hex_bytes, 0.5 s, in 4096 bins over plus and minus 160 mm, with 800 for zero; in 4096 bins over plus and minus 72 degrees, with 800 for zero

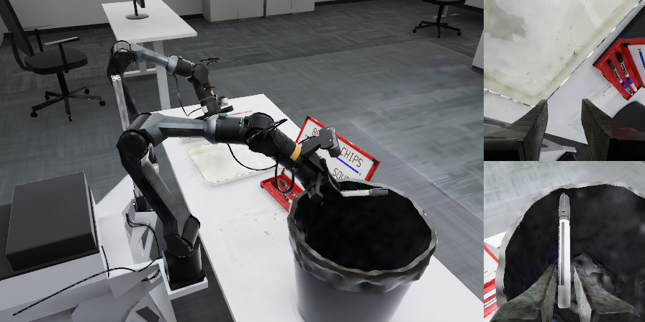R 201 529 673, 75 66 -5, -7 1 -100, 19. L -85 683 1211, 33 86 -38, 87 -44 -24, 35. Camera 840, 0 55 83, 100 1 0

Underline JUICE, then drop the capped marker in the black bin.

7FD8088047FF80480C8C6800800800800800800A33
